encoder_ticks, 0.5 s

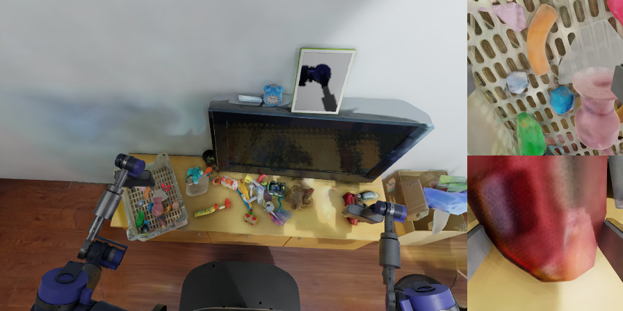R joints 101 -69 -68 -71 16 83 6, 466 -563 18, 13 -3 -99, -29 -96 -1, 67. L joints 58 72 -80 -69 -23 99 -21, 541 500 124, -1 -1 -100, 5 -100 1, 90. Camera 56 34 1436, 47 2 -88, 4 -100 0
3200,1260,1278,1240,2229,2987,2114,67,2706,2865,1135,1267,1784,3170,1812,90

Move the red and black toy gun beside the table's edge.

3200,1260,1278,1240,2229,2987,2114,60,2705,2860,1139,1285,1779,3151,1812,83
